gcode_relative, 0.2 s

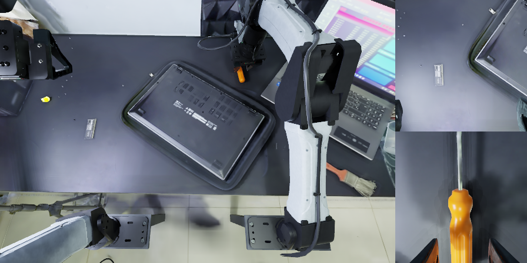R 513 -149 33, 12 1 -99, 13 -99 0, 42. L 274 277 303, 46 0 -89, 2 -100 2, 98. Camera 55 2 557, 38 0 -93, 1 -100 0

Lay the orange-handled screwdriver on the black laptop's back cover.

T1 G91 G1 X-0.3 Y-0.7 Z-4.8 A0.0 B0.2 C0.0 S42.3
